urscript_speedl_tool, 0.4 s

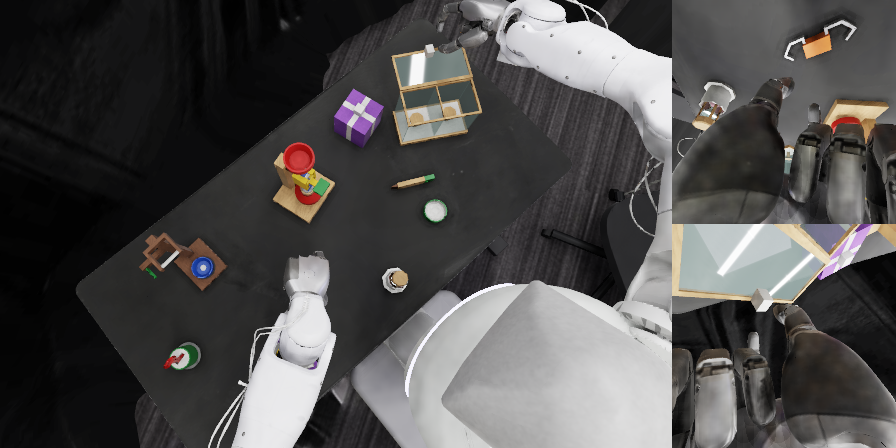R 250 822 600, -50 87 -2, 3 0 -100, 37, tips -47 -73 200, -45 -119 199, -22 -77 98, -3 -78 93, 16 -85 82. L -45 899 62, -8 99 10, -24 -12 96, 34, tips -50 71 198, -50 112 197, -28 75 100, -8 77 94, 9 86 86. Camera 996, 0 98 19, 100 0 0

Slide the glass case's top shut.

speedl(in_tool([0.002, 0.003, 0.028, 0.00, 0.00, 0.00]), a=5) # right
rq_move(151) # right
set_thumb([0.000, 0.000, 0.000]) # right
set_index([0.000, 0.000, 0.000]) # right
set_middle([0.000, 0.000, 0.000]) # right
set_ring([0.000, 0.000, 0.000]) # right
set_little([0.000, 0.000, 0.000]) # right
speedl(in_tool([0.000, 0.000, 0.000, 0.00, 0.00, 0.00]), a=5) # left
rq_move(159) # left
set_thumb([0.000, 0.000, 0.000]) # left
set_index([0.000, 0.000, 0.000]) # left
set_middle([0.000, 0.000, 0.000]) # left
set_ring([0.000, 0.000, 0.000]) # left
set_little([0.000, 0.000, 0.000]) # left
